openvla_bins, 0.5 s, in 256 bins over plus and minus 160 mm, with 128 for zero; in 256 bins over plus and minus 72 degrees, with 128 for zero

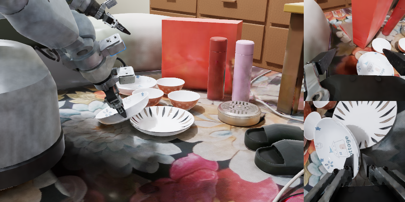R -81 34 967, 32 65 69, 28 63 -72, 20. L -95 -276 1345, 80 48 37, 22 33 -92, 101. Camera 444, 0 -93 -36

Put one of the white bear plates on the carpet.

127 126 127 128 128 128 0 128 128 128 128 128 128 255
